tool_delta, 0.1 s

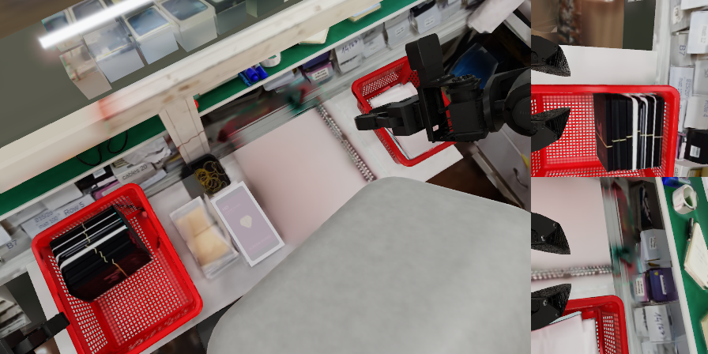R 214 752 367, -39 84 38, 86 19 48, 38. L -385 743 -54, 1 95 30, 84 -17 52, 40. Camera 889, 0 96 29, 100 0 0

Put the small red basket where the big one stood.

R500541492497499501501 L502499493500501500508
